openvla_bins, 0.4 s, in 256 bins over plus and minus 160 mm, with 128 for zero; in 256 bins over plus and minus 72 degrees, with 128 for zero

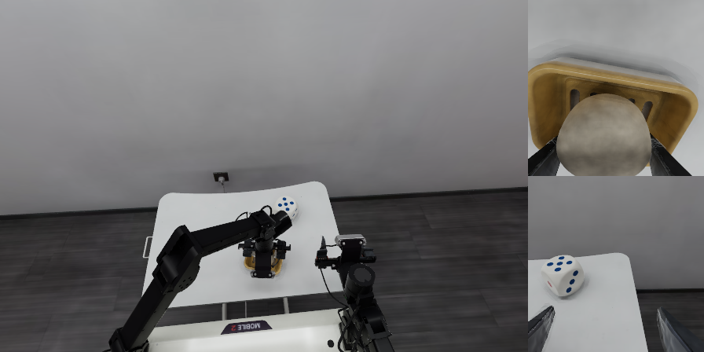R 227 195 815, -4 -60 80, 100 -4 3, 83. L 3 277 936, 1 59 81, -100 -4 5, 65. Camera 952, -2 -62 -79

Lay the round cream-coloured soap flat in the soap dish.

128 128 128 128 128 128 255 128 131 130 128 128 128 237
